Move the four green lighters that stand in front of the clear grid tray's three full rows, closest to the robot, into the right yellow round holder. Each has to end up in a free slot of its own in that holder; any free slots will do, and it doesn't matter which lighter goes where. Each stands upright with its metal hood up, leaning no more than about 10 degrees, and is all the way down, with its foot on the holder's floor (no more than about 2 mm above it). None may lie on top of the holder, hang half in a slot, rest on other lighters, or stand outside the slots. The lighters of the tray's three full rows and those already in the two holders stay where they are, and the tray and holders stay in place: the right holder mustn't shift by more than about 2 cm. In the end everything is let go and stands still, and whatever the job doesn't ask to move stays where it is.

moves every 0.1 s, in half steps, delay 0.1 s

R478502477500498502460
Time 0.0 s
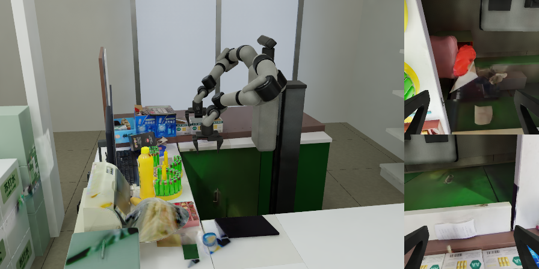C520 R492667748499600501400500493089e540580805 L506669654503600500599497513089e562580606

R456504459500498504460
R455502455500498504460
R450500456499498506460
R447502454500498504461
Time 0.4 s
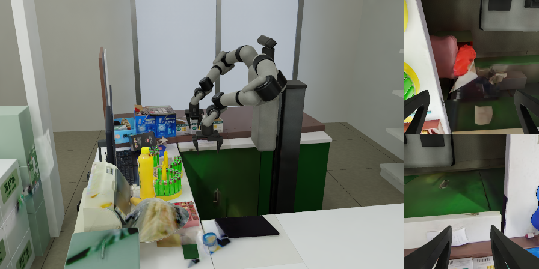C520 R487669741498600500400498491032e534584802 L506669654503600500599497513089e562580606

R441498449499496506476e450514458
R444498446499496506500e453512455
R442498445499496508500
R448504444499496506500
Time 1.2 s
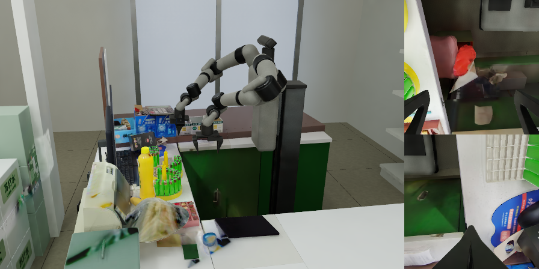C520 R466671721493600499401493486000e518593785 L506669654503600500599497513089e562580606

R444498444499496506500
R446498444499496506500
R446496442497496506500
R446496444497496506500
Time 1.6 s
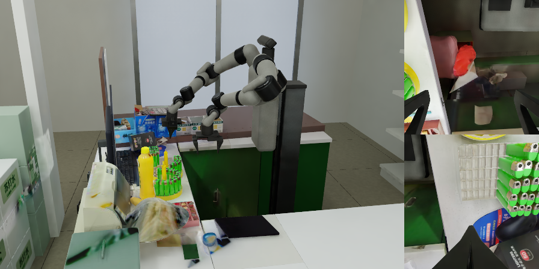C520 R456672711489599498402489484000e512596775 L506669654503600500599497513089e562580606

R451498450500496504500
R470498462
R475504471500498502500
R472506477
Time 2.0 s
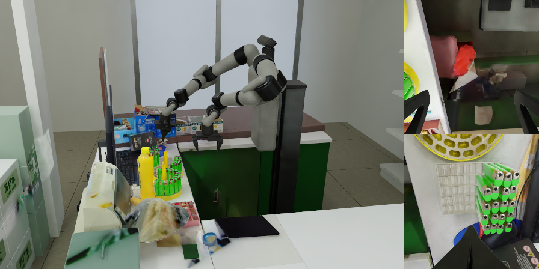C520 R448672702487599498403487481000e509598766 L506669654503600500599497513089e562580606

R474508481500500504500
R482508482
R484506484
R485502490
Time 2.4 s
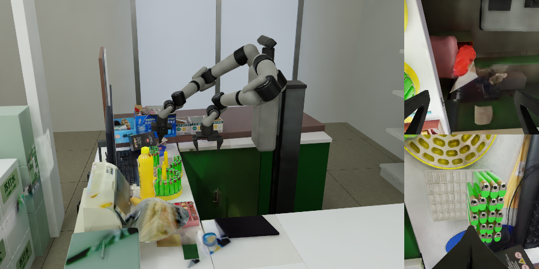C520 R444674699486599497403486481000e507600762 L506669654503600500599497513089e562580606

R490504495
R494506499
R494510501
R492510501
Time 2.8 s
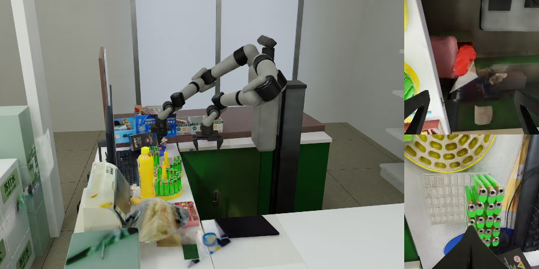C520 R444675698487599497403486481000e507601760 L506669654503600500599497513089e562580606

R490510499
R490504499
R490498499
R490496501
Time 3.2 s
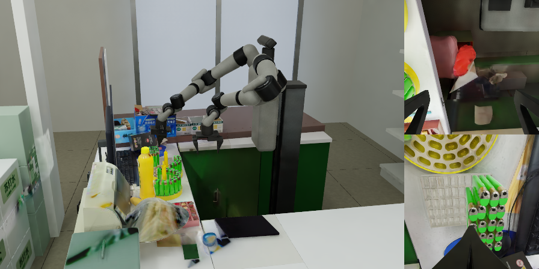C520 R444677698487599498403487481000e507602760 L506669654503600500599497513089e562580606

R490496501
R492496501
R492496501
R494496501
R494498501
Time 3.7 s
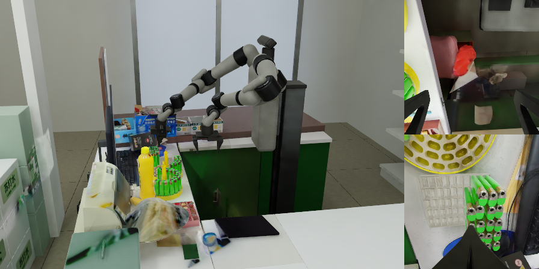C520 R443677698486599497403486481000e507602760 L506669654503600500599497513089e562580606

hold
hold
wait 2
R498526496
R495548493500498500500
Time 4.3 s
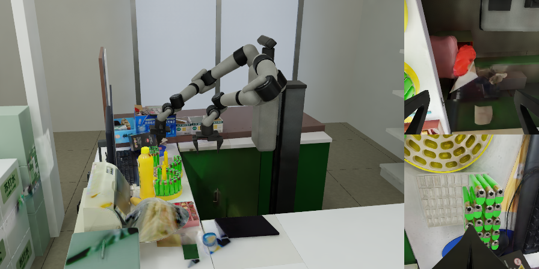C520 R443677698486599497403486481000e507602760 L506669654503600500599497513089e562580606

R503546494
R508532497
R502518498
R506514501
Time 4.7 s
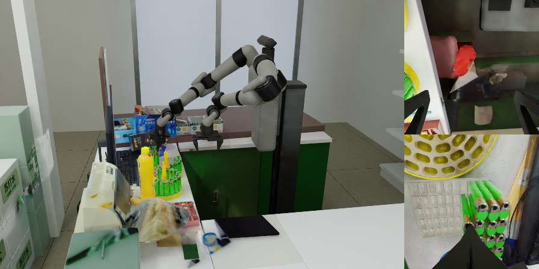C520 R442684697485599497403485480000e507606757 L506669654503600500599497513089e562580606

R511514505
R517512508
R521510506
R523510509
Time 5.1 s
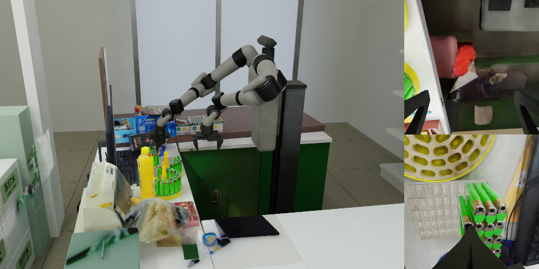C520 R442684696484599496403483480000e508606757 L506669654503600500599497513089e562580606

R521510512
R517496510
R513484507
R510484505489498495500
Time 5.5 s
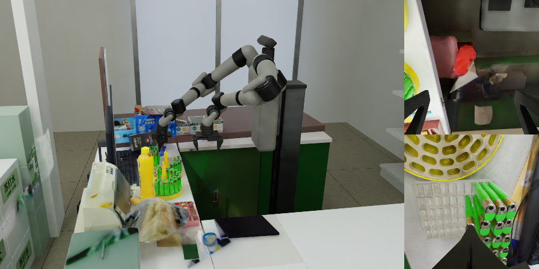C520 R444683697484599496403483480000e508607760 L506669654503600500599497513089e562580606

R506488505475498493500
R505498511469500491519
R506504515471500491519
R511506507483498494516
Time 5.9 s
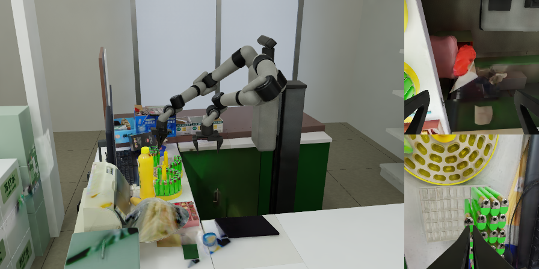C520 R444680697487597480403484481010e510607767 L506669654503600500599497513089e562580606

R508506505
R506502499
R506500497
R506500499
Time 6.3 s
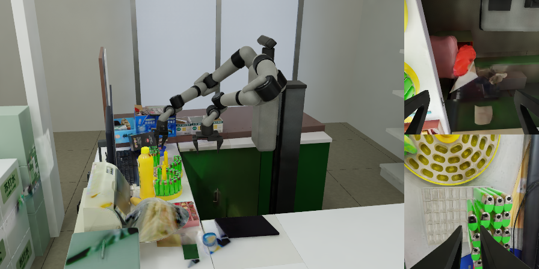C520 R445681698489596476403484482018e511609770 L506669654503600500599497513089e562580606

R506500497
R504502498
hold
hold
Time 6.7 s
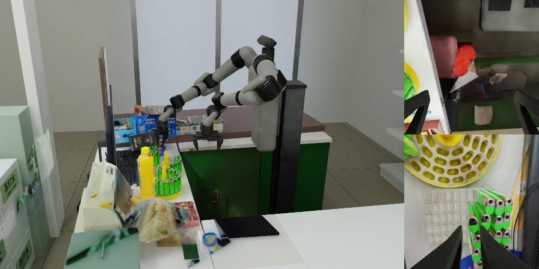C520 R445680697489596475403484481018e511609770 L506669654503600500599497513089e562580606

R498502500514502502482
R492500499526502505482
R489494493534502506493
R489490487532502505500
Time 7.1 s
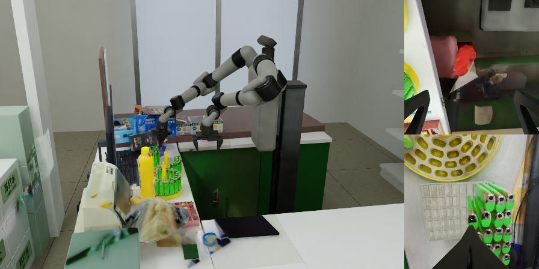C520 R444681698487598485403485482000e510607766 L506669654503600500599497513089e562580606

R491506493520500504500
R496522496506500501500
R502530504
R501532508
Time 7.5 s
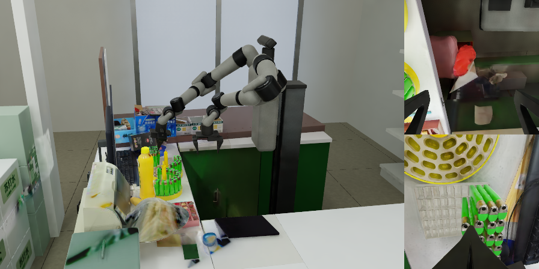C520 R444682696485599495403485480000e508605758 L506669654503600500599497513089e562580606

R497514506
R503512508
R509512509
R511510507
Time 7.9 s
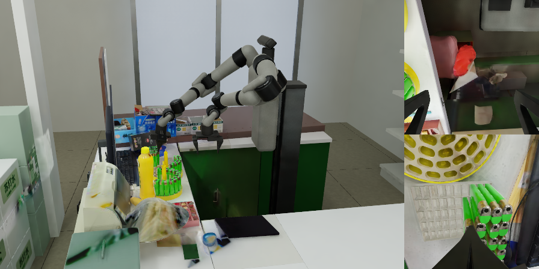C520 R443684696485599495403484480000e508607758 L506669654503600500599497513089e562580606

R513512509
R513512513
R509496513
R507484511
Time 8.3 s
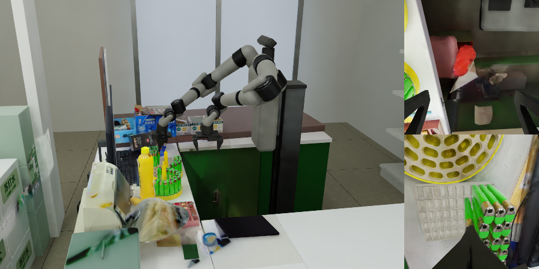C520 R444684696484599495403483480000e508607760 L506669654503600500599497513089e562580606

R503482508490500497500
R502484504476498495500
R499492510471498493519
R498500514473500493519
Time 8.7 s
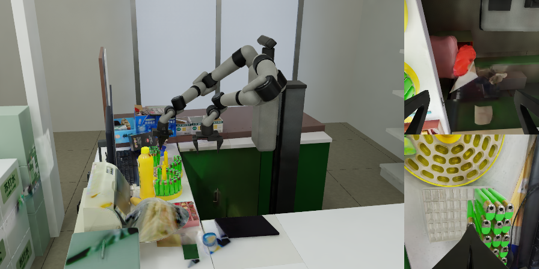C520 R445681696487598484403484480002e509607765 L506669654503600500599497513089e562580606

R501502508484500496516
R502502504
hold
R498496498
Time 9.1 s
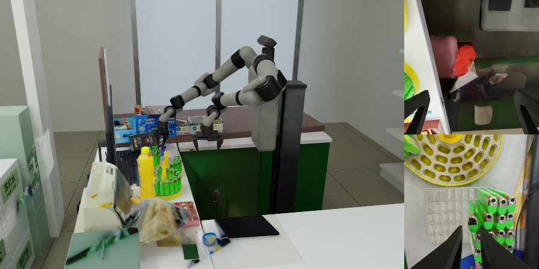C520 R446681698489596476403485482018e511609770 L506669654503600500599497513089e562580606

hold
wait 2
R498502496500500496500
R497508492503500494500
R497516494503500494500
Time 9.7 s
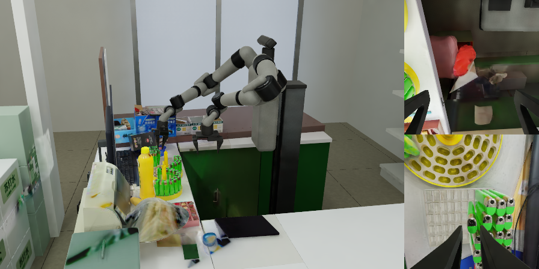C520 R445681697490596476403485482018e511609770 L506669654503600500599497513089e562580606

R500518496
R500518502
R499518506
R498516504
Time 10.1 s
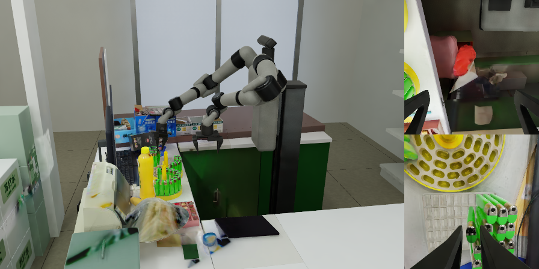C520 R445684696492597475403487481018e510610767 L506669654503600500599497513089e562580606

R496514502
R496514502
R496512504
R498508504502500500488
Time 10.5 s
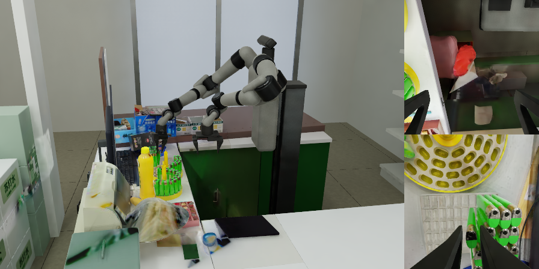C520 R445686696493597475403488481018e510611766 L506669654503600500599497513089e562580606

R498504504502502500488
R498502502502502500495
hold
R498502504
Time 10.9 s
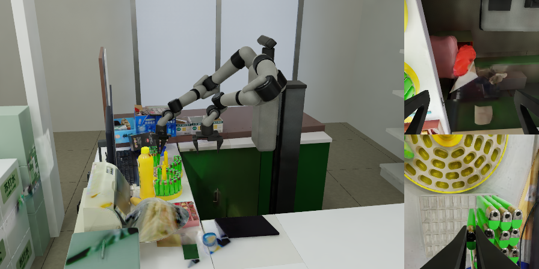C520 R445686696493597476403488481009e510611766 L506669654503600500599497513089e562580606

R500502504
R500502504
R500502504
R500502504
R500502504
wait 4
R502482502
R506460503
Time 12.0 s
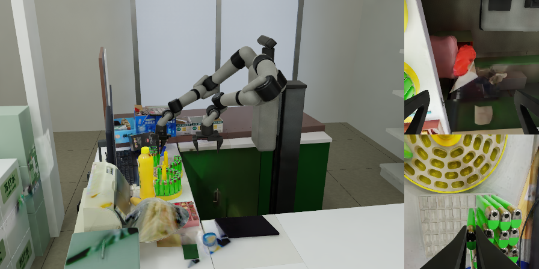C520 R445686696492597476402488482009e510611766 L506669654503600500599497513089e562580606

R508428499498506498500
R508408497498514498500
R515408494497524494500
R517410492497530494500
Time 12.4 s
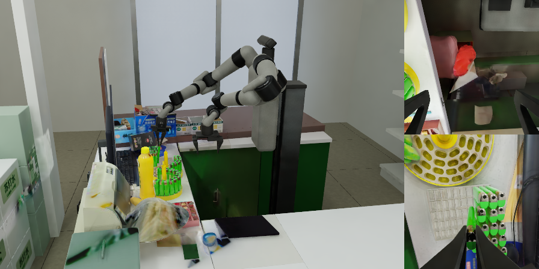C520 R445674697491597478401488491009e510606768 L506669654503600500599497513089e562580606

R508426485497528494500
R501440474494522495500
R488466448495524493500
R478486429495526493500
